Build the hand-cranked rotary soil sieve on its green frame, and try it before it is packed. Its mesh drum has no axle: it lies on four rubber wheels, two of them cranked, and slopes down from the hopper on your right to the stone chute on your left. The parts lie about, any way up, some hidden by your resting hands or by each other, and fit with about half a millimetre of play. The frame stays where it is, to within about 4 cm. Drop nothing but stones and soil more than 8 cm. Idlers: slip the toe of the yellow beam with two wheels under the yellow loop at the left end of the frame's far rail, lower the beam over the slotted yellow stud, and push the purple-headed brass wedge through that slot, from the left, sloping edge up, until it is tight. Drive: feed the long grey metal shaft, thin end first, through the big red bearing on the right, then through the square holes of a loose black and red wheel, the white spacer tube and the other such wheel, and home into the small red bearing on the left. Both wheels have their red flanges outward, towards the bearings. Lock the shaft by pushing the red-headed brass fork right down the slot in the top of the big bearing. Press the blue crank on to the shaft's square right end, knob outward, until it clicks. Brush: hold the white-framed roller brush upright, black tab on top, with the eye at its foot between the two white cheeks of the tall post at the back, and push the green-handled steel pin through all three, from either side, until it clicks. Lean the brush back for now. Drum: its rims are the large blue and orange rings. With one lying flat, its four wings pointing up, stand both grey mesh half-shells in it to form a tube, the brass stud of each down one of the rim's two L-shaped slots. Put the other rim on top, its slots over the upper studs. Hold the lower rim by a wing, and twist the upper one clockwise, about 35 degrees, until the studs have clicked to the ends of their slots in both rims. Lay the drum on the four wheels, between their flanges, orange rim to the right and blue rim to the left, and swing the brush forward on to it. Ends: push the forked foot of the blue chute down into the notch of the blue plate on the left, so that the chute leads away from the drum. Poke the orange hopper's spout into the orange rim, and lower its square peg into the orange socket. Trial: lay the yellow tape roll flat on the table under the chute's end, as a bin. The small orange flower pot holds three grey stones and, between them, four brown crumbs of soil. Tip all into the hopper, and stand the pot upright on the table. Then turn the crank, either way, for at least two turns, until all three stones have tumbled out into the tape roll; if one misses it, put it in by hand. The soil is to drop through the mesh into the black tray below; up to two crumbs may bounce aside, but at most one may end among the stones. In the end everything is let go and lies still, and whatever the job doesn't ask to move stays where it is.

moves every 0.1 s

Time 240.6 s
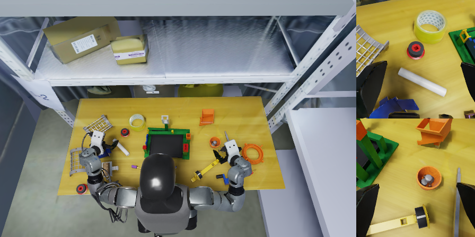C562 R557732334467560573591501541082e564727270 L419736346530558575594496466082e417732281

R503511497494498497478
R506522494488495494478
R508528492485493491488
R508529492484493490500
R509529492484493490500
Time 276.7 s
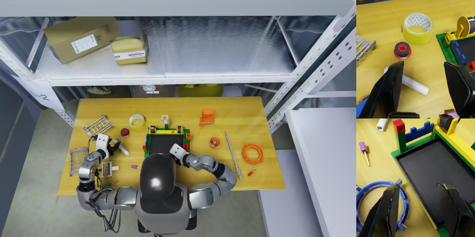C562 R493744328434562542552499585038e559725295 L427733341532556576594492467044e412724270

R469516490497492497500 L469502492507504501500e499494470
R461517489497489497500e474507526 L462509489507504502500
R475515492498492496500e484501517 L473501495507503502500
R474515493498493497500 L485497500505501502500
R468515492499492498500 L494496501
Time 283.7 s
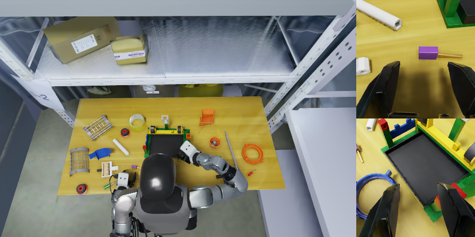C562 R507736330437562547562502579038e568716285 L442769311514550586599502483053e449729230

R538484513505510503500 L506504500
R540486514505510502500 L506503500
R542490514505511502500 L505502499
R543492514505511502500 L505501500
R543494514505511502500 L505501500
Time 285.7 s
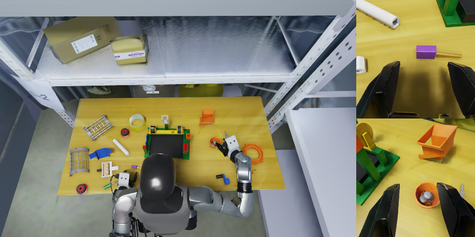C562 R557734343458551575588503547038e569717265 L443770311514550586599501483053e448729231

R508503502500502500500 L502500500
R506504501 L502500500
R503502501
R501502500
hold
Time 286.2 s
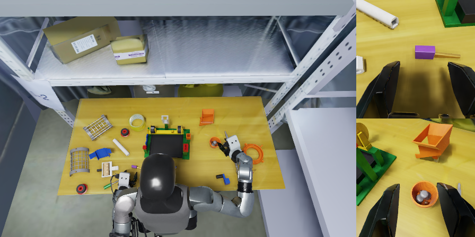C562 R559735343459551576589504545038e569717265 L443770311514550586599500483053e448729231

hold
hold
hold
hold
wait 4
L502504506
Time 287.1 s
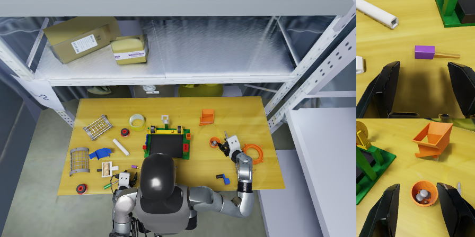C562 R559735343459551576589504545038e569718265 L443770312515549586599500483053e448729231

L503508512
L504510513
L501509506
L501508505499501500500
L501507506
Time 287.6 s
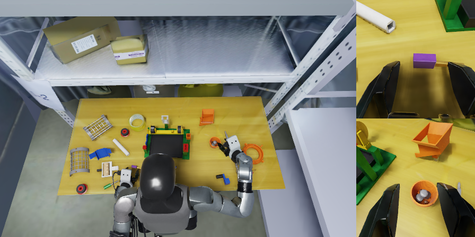C562 R559735343459551576589504545038e569718265 L444773317515549586599499483053e447734234

L502507507
L502507506
L501507506
L501506506
L501505504
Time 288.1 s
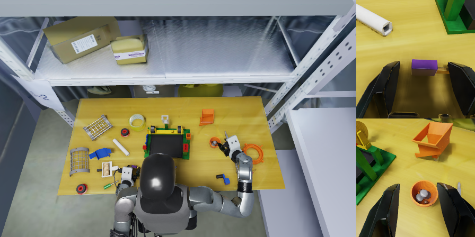C562 R559735343459551576589504545038e569718265 L445775320516548586598499483053e446736237

L500504502
L500503501
hold
hold
hold
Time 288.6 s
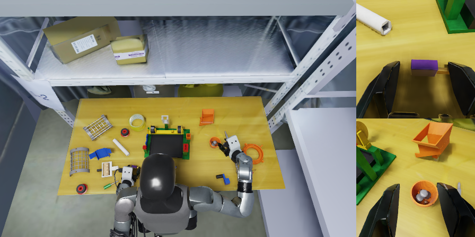C562 R559735343459551576589504545038e569718265 L445775320516549586598499483053e446737237

L500501501500500500460
L500500500500500500460
L500500500500500500462
L500501499499500500474
L499502499499500500474
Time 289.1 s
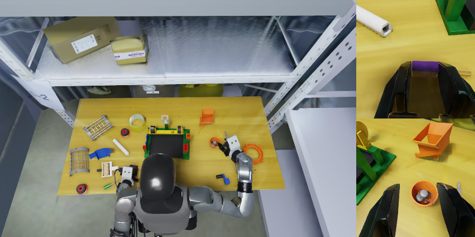C562 R559735343459551576589504545038e569718265 L445775320516548586598499483027e446737237

L499502499499500500474
L500502499
L499502499
L499502499
hold
L499502499
L499502499
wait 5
L500486499
L500472499
L507452508
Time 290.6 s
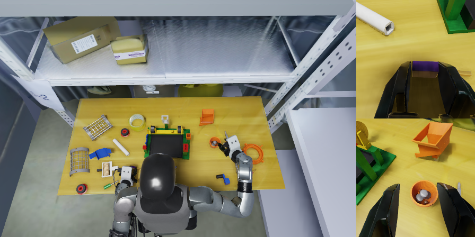C562 R559735343459551576589504545038e569718265 L445773319515552584599499483027e446736236

L514438519504499499490
L523440528505500496490
L535448532505503491490
L534461532504499487490
L528471528501496489490
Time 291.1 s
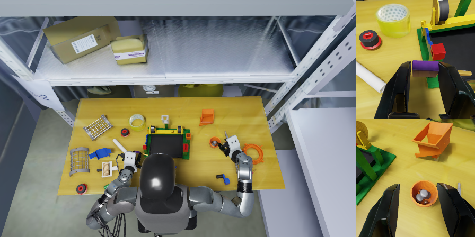C562 R559735343459551576589504545038e569718265 L453750332518544588598499480027e419731255

L519484517499497493490
L516490513492496499490
L513492514488492503490
L521490520490495502490
L523498521492496500490
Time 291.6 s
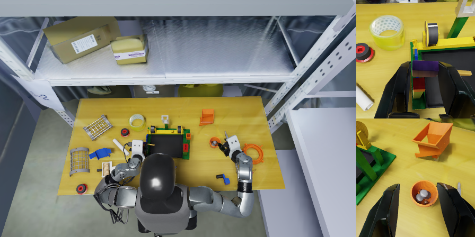C562 R559735343459551576589504545038e569718265 L462742343512550586599496489027e421736283

L525497525496496498490
L517497519499497498490
L516499521499497498490
L519498527500496498490
L524495535501495497490
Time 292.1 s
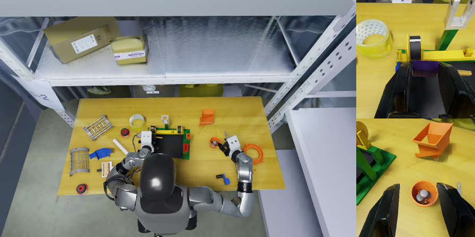C562 R559735343459551576589504545038e569718265 L472742354511553584599493492027e431737297

L515498525500496499490
L512505523500496499490
L514509523501497498490
L516508525502497497490
L513505523503496498490
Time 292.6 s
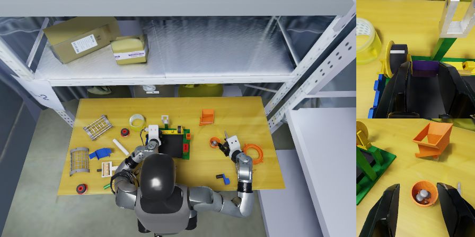C562 R559735343459551576589504545038e569718265 L478748363508556582600492496027e439738302

L509499517504497498490
L506499512504498498490
L504499509504499497490
L504500508504499497490
L504499507504499497490
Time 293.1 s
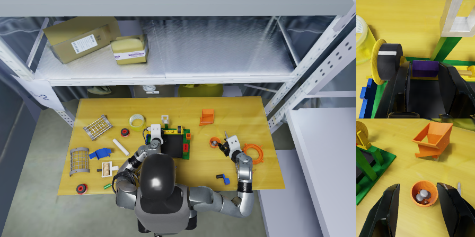C562 R559735343459551576589504545038e569718265 L479753365506556583600492497027e441739302

L504496507504499498490
L504495506503499498490
L503495505503499497490
L504495505504500497490
L503495506504500497490
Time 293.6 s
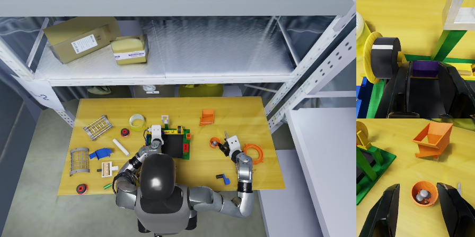C562 R559735343459551576589504545038e569718265 L480756366506556583600492497027e442740301

L503493506504499498490
L503491506504499498490
L503489505504499498490
L502489505503499497490
L503489505503500497490
L503489505503500497490
L503488505504500497490
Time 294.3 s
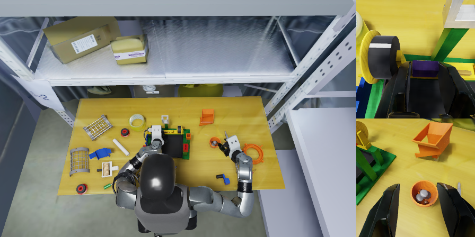C562 R559735343459551576589504545038e569718265 L480757366506556583600493497027e442740301

L502488505504499498490
L502488505503499498490
L502488505503499497490
L503488505504500497490
L504487506504500497490
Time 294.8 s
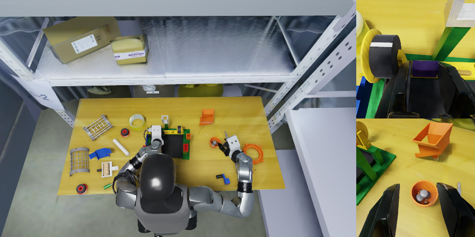C562 R559735343459551576589504545038e569718265 L479758366506556583600493498027e442740301

L503488505504500497490
L503488505504499497490
L503487505504499497490
L503487506504499497490
L503487505504500497490
L503487505504500497490
L505488507506499496490
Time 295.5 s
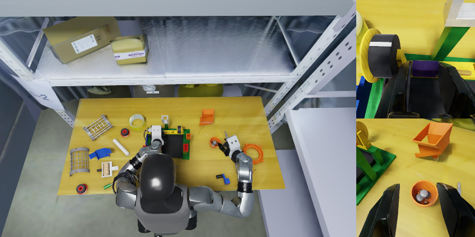C562 R559735343459551576589504545038e569718265 L480758366506556583600492498027e442740301

L507489509509499495490
L507490510510499495490
L505489508508499497490
L504488507506499497490
L504488506504500497490
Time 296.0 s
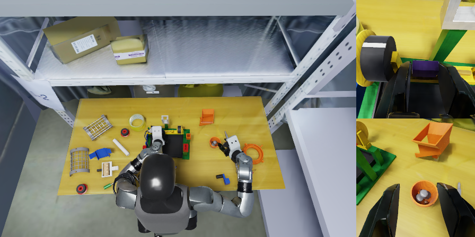C562 R559735343459551576589504545038e569718265 L481758367507551586600490498027e443741299

L503488505504500497490
L503488505504500498490
L503488505504500498490
L503487505504500498490
L503487505504500498490
L503487505504500498490
L503487505504499497490
L503487505504499497490
L502489505503499498490
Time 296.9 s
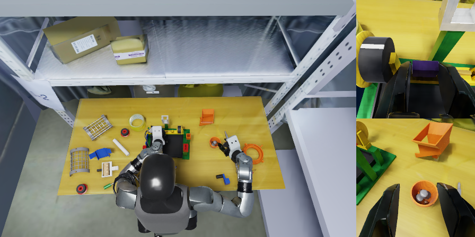C562 R559735343459551576589504545038e569718265 L481758367507550586599490498027e443741299

L502490504503500498490
L502490504503500498490
L502491504503500498490
L502491504503500498490
L502491504503500498490
L501491504503499498490
